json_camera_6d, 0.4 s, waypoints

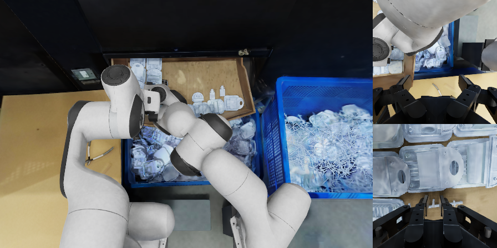R -119 -175 1405, 0 -16 99, 13 -98 -16, 20. L -163 -2 926, 2 36 93, 1 93 -36, 85. Camera 1622, -1 -35 -94
{"right": {"position": [-0.119, -0.175, 1.405], "rotation": [-0.992, -0.124, -0.023, 0.126, -0.979, -0.161], "gripper": 0.020}, "left": {"position": [-0.163, -0.002, 0.926], "rotation": [1.000, -0.012, -0.013, 0.006, 0.935, -0.355], "gripper": 0.085}}

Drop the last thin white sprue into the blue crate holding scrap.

{"right": {"position": [-0.120, -0.175, 1.405], "rotation": [-0.992, -0.126, -0.018, 0.127, -0.980, -0.155], "gripper": 0.000}, "left": {"position": [-0.163, -0.002, 0.926], "rotation": [1.000, -0.012, -0.013, 0.006, 0.935, -0.355], "gripper": 0.085}}
